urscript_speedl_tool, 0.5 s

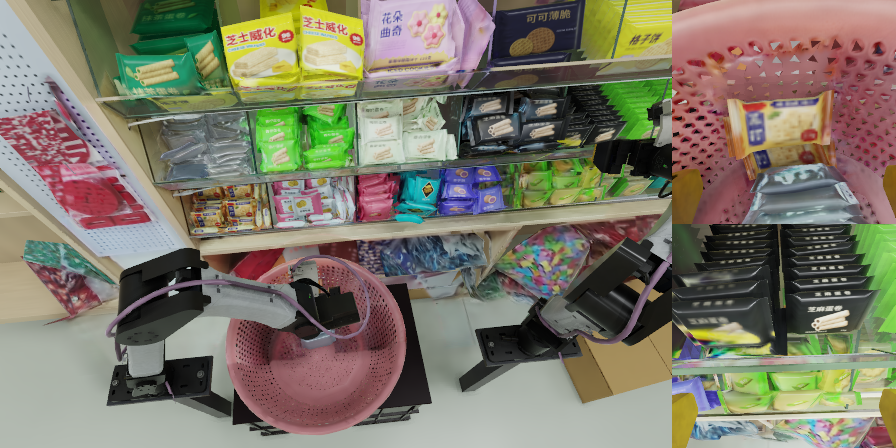R 551 544 519, -7 55 83, 100 1 8, 94. L -82 840 339, -8 79 61, 99 -1 14, 94. Camera 846, -2 84 54, 100 2 0

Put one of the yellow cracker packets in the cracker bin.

speedl(in_tool([0.000, 0.000, 0.000, 0.00, 0.00, 0.00]), a=5) # right
rq_move(0) # right
speedl(in_tool([-0.002, -0.009, 0.076, 0.04, 0.00, -0.02]), a=5) # left
rq_move(0) # left
